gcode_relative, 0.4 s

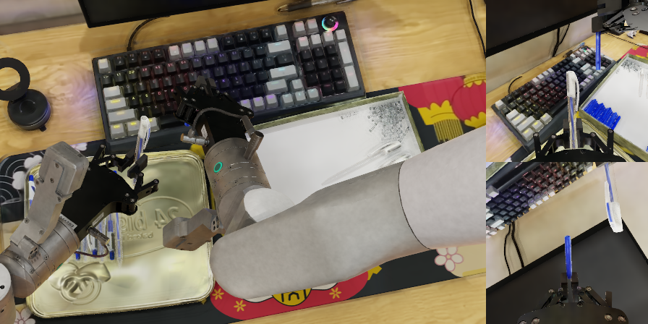R 504 12 223, 86 12 -50, 13 89 44, 5. L 456 111 132, 68 -65 -34, -67 -74 6, 8. Camera 108 18 1075, 33 -4 -94, -13 -99 0

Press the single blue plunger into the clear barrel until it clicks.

T1 G91 G1 X7.5 Y37.8 Z38.9 A-4.2 B-11.1 C11.9 S0.0
T2 G91 G1 X0.0 Y0.0 Z0.0 A0.0 B0.0 C0.0 S0.0
